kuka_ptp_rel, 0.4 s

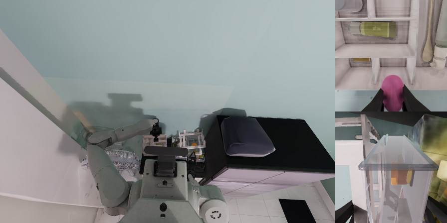R joints 36 -17 12 114 -92 33 8, 396 -249 122, 97 -24 -3, -7 -18 -98, 71. L joints 69 42 -90 -99 -23 -25 78, 543 108 172, -1 0 -100, -12 99 0, 20. Camera -62 -3 1315, 62 1 -78, 5 -100 2

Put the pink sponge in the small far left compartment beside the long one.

R: PTP_REL {A1 0.16, A2 0.26, A3 -0.35, A4 0.18, A5 0.13, A6 -0.83, A7 -0.23}
R: GRIP(30.1)
L: PTP_REL {A1 -0.79, A2 -0.54, A3 -0.85, A4 1.20, A5 -1.48, A6 -0.01, A7 -1.55}
L: GRIP(16.2)
